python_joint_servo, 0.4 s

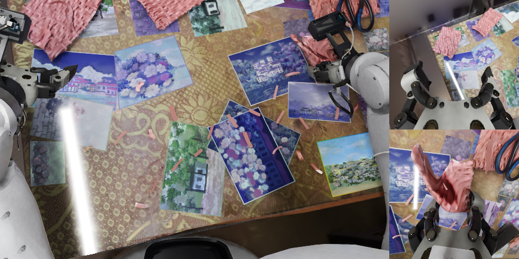R joints -66 -77 81 -89 -82 -15 74, 511 -245 43, 48 5 -88, 37 -91 15, 64. L joints 84 -84 -117 -117 62 -33 -70, 450 351 188, 76 -20 -61, -25 -97 1, 121. Camera 160 210 864, 23 -17 -96, -5 -98 17
right.servo_j([-1.149, -1.346, 1.421, -1.562, -1.440, -0.255, 1.287])
right.gripper.move(0.064)
left.servo_j([1.466, -1.471, -2.037, -2.040, 1.075, -0.572, -1.230])
left.gripper.move(0.121)

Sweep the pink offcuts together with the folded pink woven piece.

right.servo_j([-1.196, -1.295, 1.424, -1.553, -1.413, -0.328, 1.231])
right.gripper.move(0.057)
